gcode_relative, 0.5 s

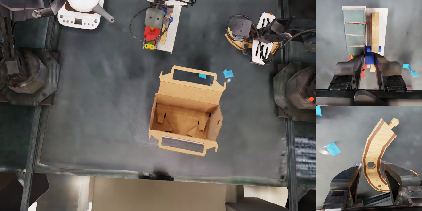R 137 -261 76, 20 23 -95, 97 -19 16, 34. L 196 22 157, 1 -2 -100, -15 -99 2, 17. Camera -259 20 928, 20 0 -98, 6 -100 1

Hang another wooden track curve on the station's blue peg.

T1 G91 G1 X6.7 Y29.2 Z9.5 A17.9 B-0.1 C-10.8 S0.0
T2 G91 G1 X0.0 Y0.0 Z0.0 A0.0 B0.0 C0.0 S0.0
